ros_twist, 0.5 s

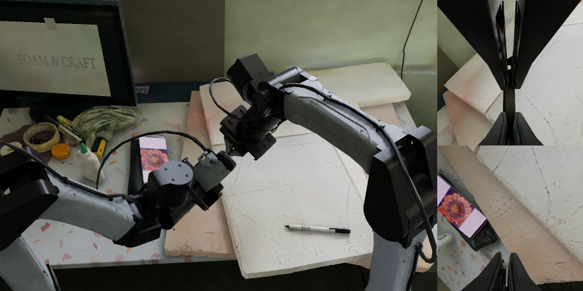R 322 -26 168, 21 37 -90, -55 -72 -42, 7. L 299 4 146, 85 -49 -22, -53 -73 -42, 8. Camera -266 -30 844, 66 4 -75, 5 -100 0

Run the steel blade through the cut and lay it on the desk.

right_twist: {linear: {x: 0.000, y: 0.002, z: -0.001}, angular: {x: 0.00, y: 0.00, z: 0.00}}
right_gripper: {position: 0.000}
left_twist: {linear: {x: 0.002, y: 0.000, z: 0.001}, angular: {x: 0.00, y: -0.01, z: 0.00}}
left_gripper: {position: 0.030}
